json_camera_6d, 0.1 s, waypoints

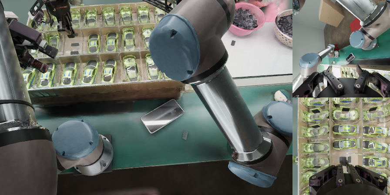R -301 -255 824, 1 47 89, 7 88 -46, 15. L -234 -86 514, 78 42 46, -59 27 76, 87. Camera 788, -1 -47 -88
{"right": {"position": [-0.301, -0.255, 0.824], "rotation": [0.997, -0.069, 0.022, 0.072, 0.882, -0.465], "gripper": 0.015}, "left": {"position": [-0.234, -0.086, 0.514], "rotation": [-0.198, 0.866, -0.459, -0.592, 0.267, 0.760], "gripper": 0.087}}

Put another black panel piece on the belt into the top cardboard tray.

{"right": {"position": [-0.314, -0.242, 0.822], "rotation": [0.997, -0.069, 0.018, 0.070, 0.882, -0.466], "gripper": 0.005}, "left": {"position": [-0.233, -0.085, 0.514], "rotation": [-0.197, 0.867, -0.458, -0.592, 0.267, 0.761], "gripper": 0.087}}
